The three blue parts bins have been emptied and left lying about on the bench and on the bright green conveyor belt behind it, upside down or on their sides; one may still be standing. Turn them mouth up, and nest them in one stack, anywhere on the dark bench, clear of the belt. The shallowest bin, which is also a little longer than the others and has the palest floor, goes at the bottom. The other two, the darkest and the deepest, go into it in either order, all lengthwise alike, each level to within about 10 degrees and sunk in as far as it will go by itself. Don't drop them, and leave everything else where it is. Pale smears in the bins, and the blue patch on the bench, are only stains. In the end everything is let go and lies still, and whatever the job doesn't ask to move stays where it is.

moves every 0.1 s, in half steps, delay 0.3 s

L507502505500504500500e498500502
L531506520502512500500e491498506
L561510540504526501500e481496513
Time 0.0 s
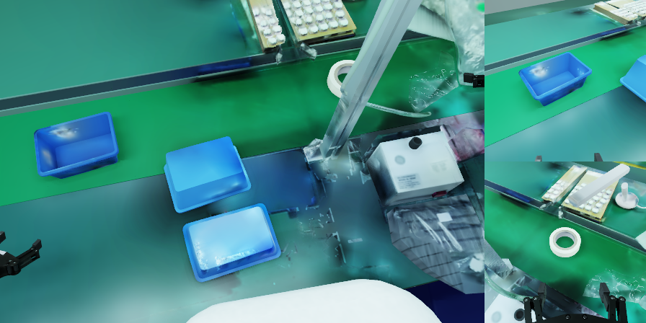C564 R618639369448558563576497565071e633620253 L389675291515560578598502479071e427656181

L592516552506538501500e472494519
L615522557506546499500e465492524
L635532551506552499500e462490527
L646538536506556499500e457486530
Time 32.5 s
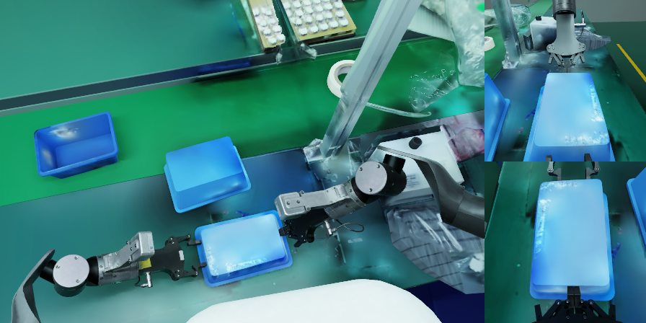C564 R520694299438577484475500597000e626621270 L477699289586546524526500403044e399640202

R488474500 L488500498
R492480500 L490500498
R490480500500500502500 L490500500
R488476498 L490500498
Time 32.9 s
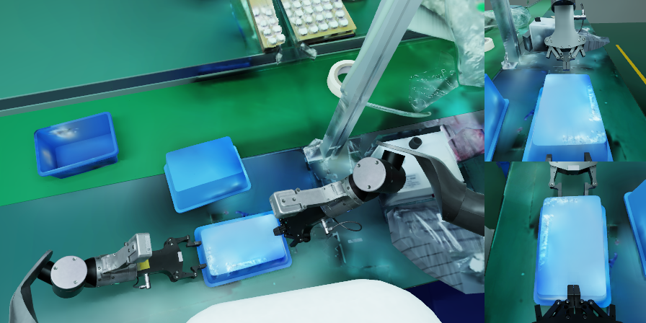C564 R517688297438576483474500597000e626621270 L476699288586545523526500403044e399640201

R486474497 L488502498
R486474499 L486502497
R488480500 L488502498
R488482500 L490502498
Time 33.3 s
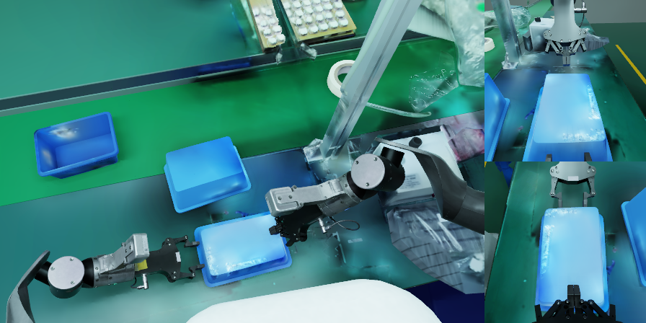C564 R514684296437576483474500597000e625621271 L475698288586545523526500403044e398639201

R484480497 L490502498
R482476497 L488502500
R482476497 L486502499
R488482500 L488502498
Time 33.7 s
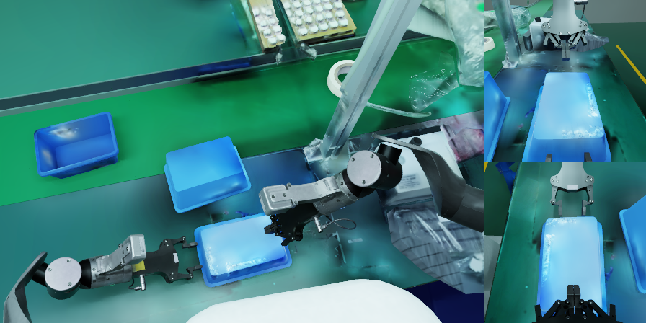C564 R511680296437576483474500597000e624621273 L474699287586545523526500403044e398638201

R486484499 L490504498
R482482499500502502500 L490504498
R480478498 L488504498
R482478499 L486502497
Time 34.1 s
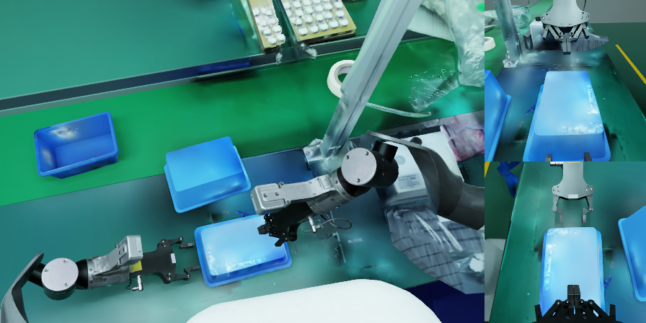C564 R508676295437576483474500597000e622622275 L473699287586545523526500403044e397638200

R486482499 L488502498
R484484499 L490504500
R480484498 L490504498
R476480497 L488504498
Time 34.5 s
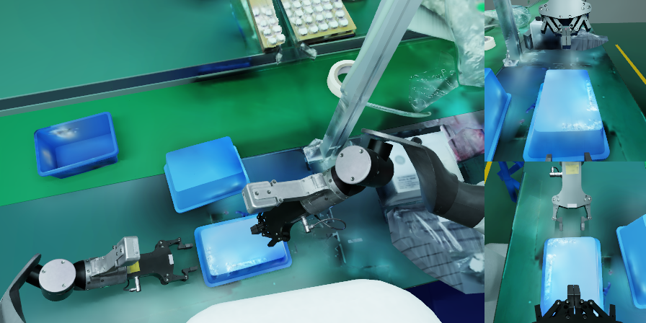C564 R504672294436575483474500597000e620623277 L471699287586545523526500403044e397637200

R478480498 L488504498
R484486499 L490504500
R482486497 L490504498
R480486496 L488504498
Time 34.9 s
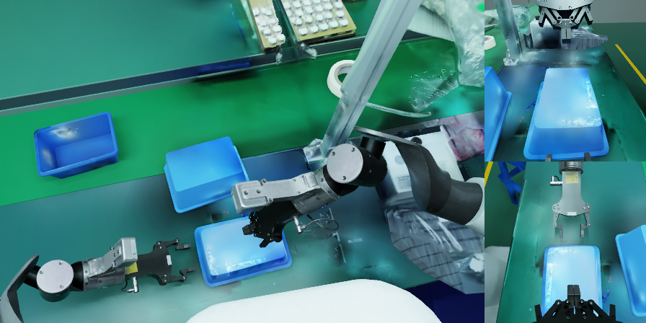C564 R500669293436575483474500597000e617625280 L470700286586545523526500403044e397637200

R476484495502500502500 L488506498
R476484497 L488506500
R482488499 L490504498
R480490498 L490504498
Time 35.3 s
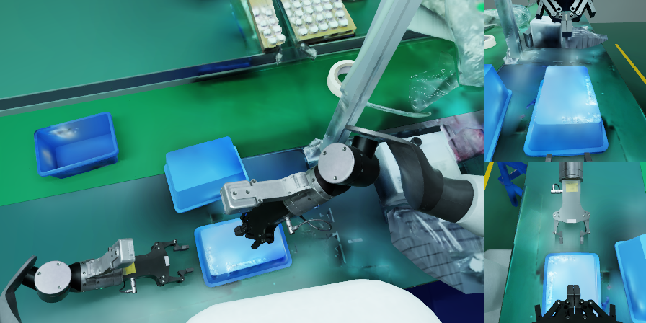C564 R495666292436575483474500597000e614627282 L469700286586545523526500403044e397637200

R478490498 L490506498
R474488495e480496521 L488508500
R476490497e482494519 L490506498
R478494498 L492506498
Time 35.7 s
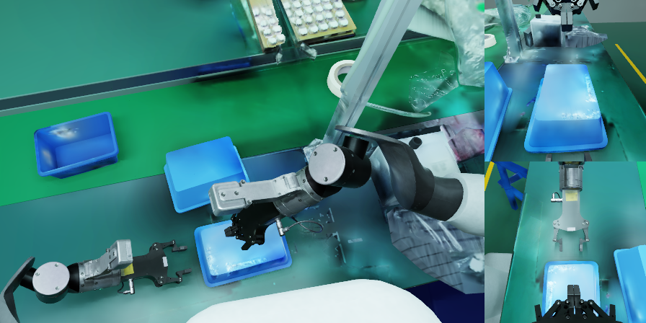C564 R492664290435574483474500597000e611628285 L468701286586545523526500403044e397637200

R476494497500500502500 L490508498
R476494495 L490508498
R482496499 L492506498
R488498500e489488514 L489508496
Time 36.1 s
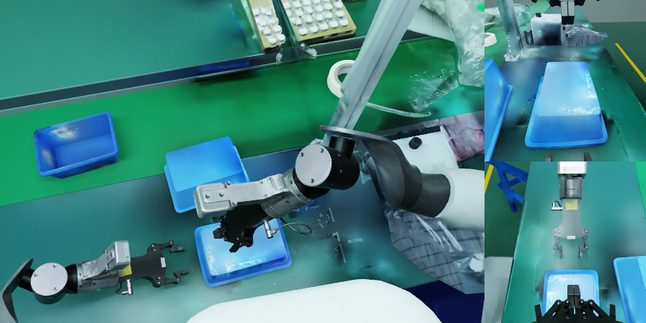C564 R486662289435574483474499597000e606628288 L467702286586545523526500403044e397637200

R491498502e493484513 L483510495
R495500505 L481510494
R493500503 L480508496
R494500501 L480508496
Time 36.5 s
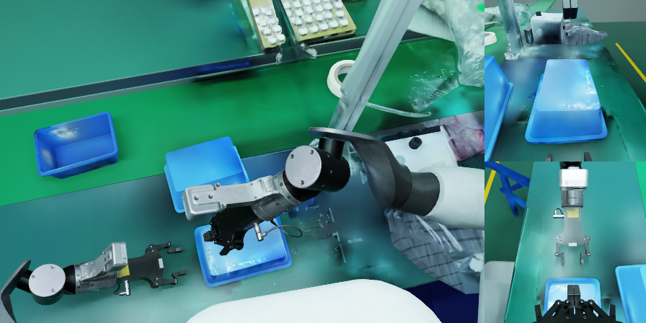C564 R482661288434573483474500597000e603629290 L465703285586545523526500403044e397637200

R496500501 L482506497
R498500502e500482510 L482504497
R497500504e502478511 L484502497
R500502508 L484502497
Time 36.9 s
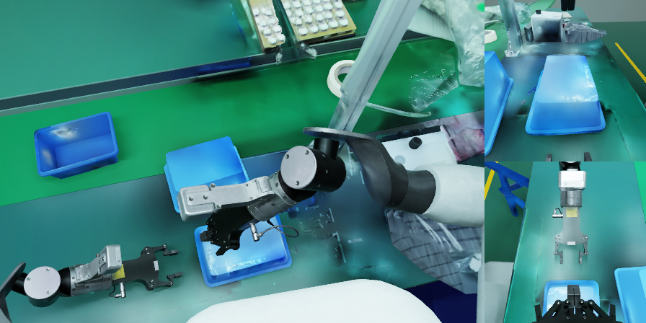C564 R481661287434573483474499597000e602628291 L462705284586545523526500403044e397637199

R499502506 L484500497
R497502504 L484500497
R497500504 L484502497
R500500502e500480508 L486502497
